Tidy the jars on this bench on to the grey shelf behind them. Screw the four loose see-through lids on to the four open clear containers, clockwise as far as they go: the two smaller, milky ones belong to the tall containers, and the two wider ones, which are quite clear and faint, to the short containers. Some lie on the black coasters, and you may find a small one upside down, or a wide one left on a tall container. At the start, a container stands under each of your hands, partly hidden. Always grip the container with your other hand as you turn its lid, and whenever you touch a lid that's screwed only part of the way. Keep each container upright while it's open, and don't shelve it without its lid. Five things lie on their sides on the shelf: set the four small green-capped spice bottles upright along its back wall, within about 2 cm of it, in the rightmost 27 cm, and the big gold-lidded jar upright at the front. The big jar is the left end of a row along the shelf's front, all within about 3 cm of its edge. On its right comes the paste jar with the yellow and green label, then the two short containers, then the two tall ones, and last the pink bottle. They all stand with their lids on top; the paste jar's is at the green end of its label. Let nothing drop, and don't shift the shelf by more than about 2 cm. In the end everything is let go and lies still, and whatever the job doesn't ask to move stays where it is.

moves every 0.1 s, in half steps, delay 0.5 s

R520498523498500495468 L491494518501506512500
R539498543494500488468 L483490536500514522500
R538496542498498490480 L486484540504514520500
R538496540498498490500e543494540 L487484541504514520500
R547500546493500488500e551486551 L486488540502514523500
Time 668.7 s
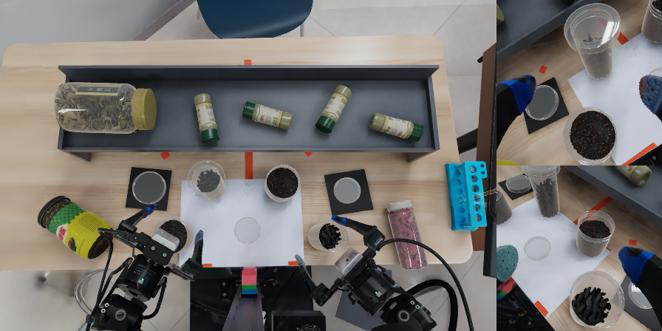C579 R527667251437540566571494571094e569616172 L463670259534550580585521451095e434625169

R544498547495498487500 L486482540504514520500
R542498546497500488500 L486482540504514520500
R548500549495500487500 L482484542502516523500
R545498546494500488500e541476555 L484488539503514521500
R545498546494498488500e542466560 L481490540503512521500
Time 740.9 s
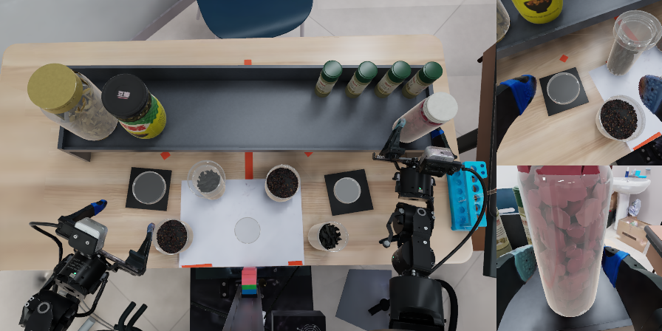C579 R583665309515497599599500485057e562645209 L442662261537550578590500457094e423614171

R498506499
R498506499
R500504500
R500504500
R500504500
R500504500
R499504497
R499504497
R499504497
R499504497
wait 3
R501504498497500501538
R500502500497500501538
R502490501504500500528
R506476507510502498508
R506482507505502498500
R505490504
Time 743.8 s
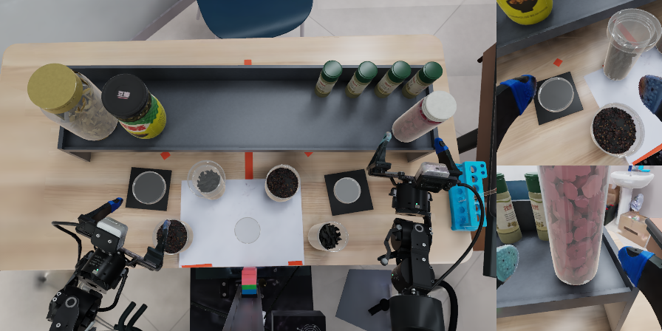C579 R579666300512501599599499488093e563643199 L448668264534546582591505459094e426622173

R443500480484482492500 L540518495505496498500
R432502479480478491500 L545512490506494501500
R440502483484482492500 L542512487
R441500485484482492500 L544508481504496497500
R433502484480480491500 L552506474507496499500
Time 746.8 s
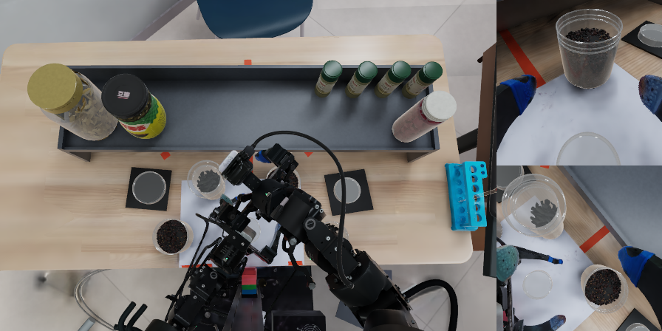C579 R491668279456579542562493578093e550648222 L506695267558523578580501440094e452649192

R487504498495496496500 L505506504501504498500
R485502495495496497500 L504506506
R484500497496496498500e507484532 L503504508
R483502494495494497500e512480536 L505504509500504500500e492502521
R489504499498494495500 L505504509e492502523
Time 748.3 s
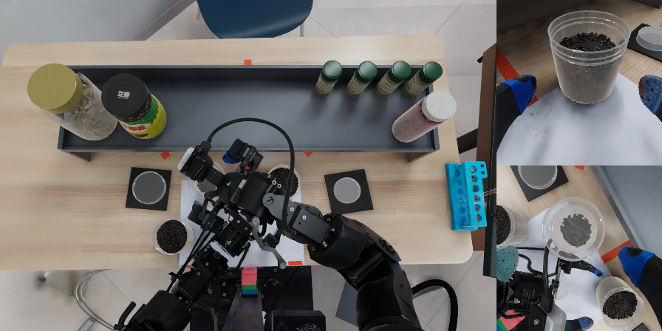C579 R478668276456586526550499586093e545643239 L510698273565520573574500433094e452651204

R491534509 L522508524
R489526504e501494512 L524502520
R488522503e502492514 L517506515
R490520506 L518504513
R497518507 L515502511
R496510503 L512500508e500500520
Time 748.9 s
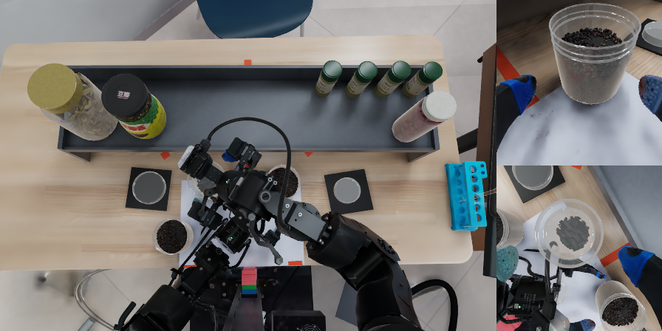C579 R477672278456586527551499586093e545643239 L511700275565521573575501433094e454652206

R494508504 L513500506e500500520
R492510503 L515500505
R492514503e499494511 L509504509
R492510503e499492511 L509502509
R496504503 L511498505
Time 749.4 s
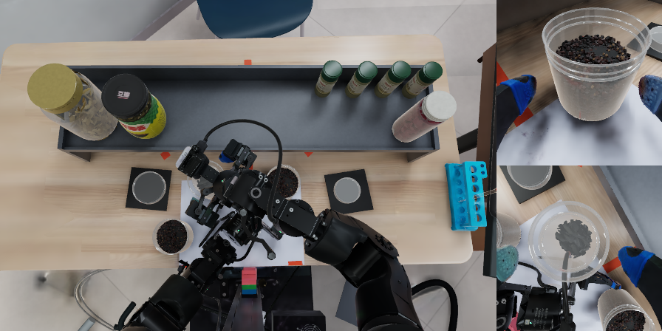C579 R475677279457586526551500586093e545643240 L514701279564521573575500434094e458652211

L506498501
L504498500
L505498498
L504498500
L505498498
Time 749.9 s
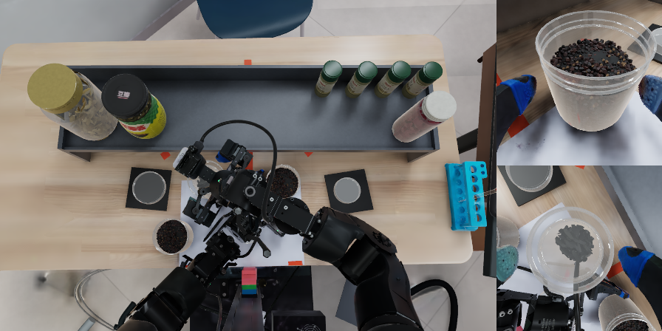C579 R473680280456586526550500586093e544642241 L516702281565521573575501433094e458652214

hold
hold
hold
R500500500500500500470 L500500500501502498468
R500500500500500500470 L500500500501502498468
R500500500500500500482 L500502500500500500479
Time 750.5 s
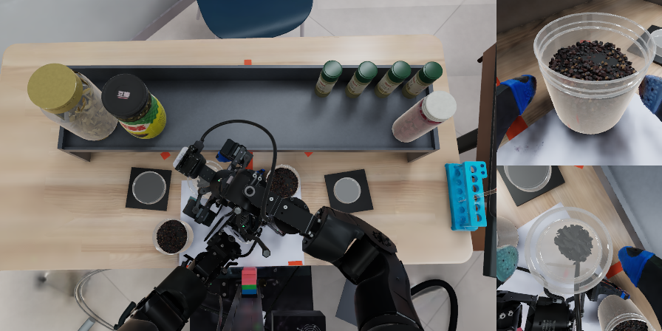C579 R473680280457586526551499586093e544642241 L516702281565521573575501433094e459652215

R500500500500500500487 L499502502499500502486
R500500500500500500487 L500500500500500500486
R500500500500500500487 L498502499500500500486
R502480501 L501492483500508500490
R504458502 L505480467500516500490
R507446508501498503490 L509468449501522498490
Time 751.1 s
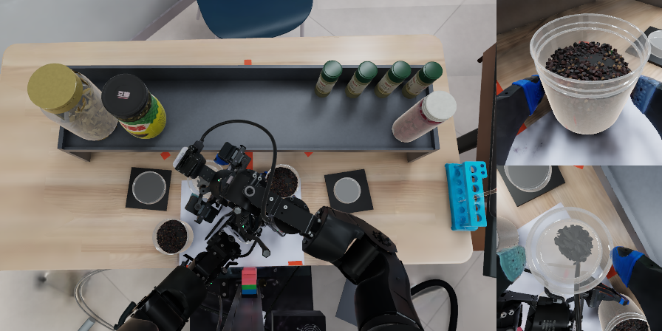C579 R473680280456586526551499586078e544641242 L517702281566520573574500433077e457652214

R514446518501496503490 L509460444501526498490
R534450527502494501490 L510458445502526496490
R545446532504490502490e544466528 L507458448504526497490
R535466525504494500490e537468524 L505472467504516497490
R545482521504490500490 L502478472504514497490
R555492510502482501490 L501478470501518498490
R566494520503486499490 L501478470501518498490
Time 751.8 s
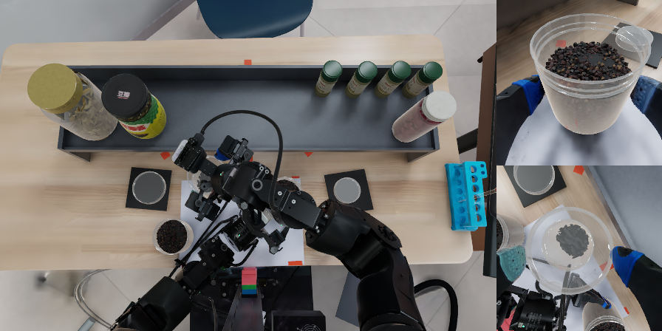C579 R476669281455586523548501588078e547639245 L518697270577522560562500421077e450651209

R563498512503484499490 L499478473503516499490
R565508498502478501490 L500476471503518499490
R573516495503480499490e560474475 L500476471501518498490
R568506477501482498490e559472473 L499474475502518496490
R562498458500480496490 L500472476502520496490
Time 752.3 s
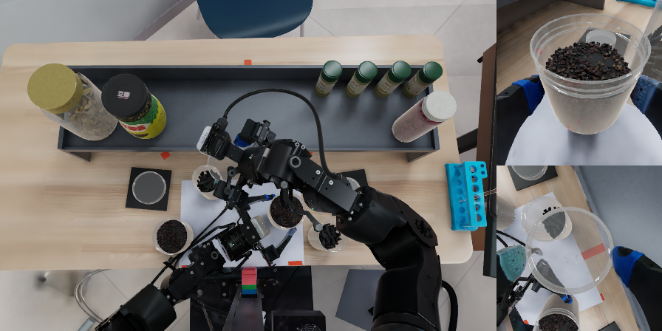C579 R487665285453586520539500592078e557633247 L518692263584522549550500414077e443650206

R552490456501480498490 L500474478504518497490
R546494449501482498490 L501474485504518497490
R544496444501484498490 L502478487503518499490
R542496440501484498490 L502480492503518499490
R542502440500484500490 L504484495504518497490
